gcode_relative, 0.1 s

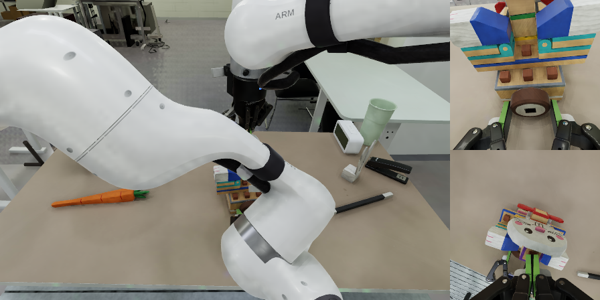R 443 -53 200, -1 0 -100, 48 -88 -1, 0. L 343 -68 31, 85 15 -50, 17 -99 -2, 51. Camera -64 7 562, 78 -1 -62, -1 -100 1

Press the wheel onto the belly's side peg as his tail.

T1 G91 G1 X0.5 Y0.6 Z1.5 A0.0 B-0.2 C0.1 S0.5
T2 G91 G1 X-1.4 Y-0.9 Z-0.4 A0.0 B0.0 C0.0 S11.3
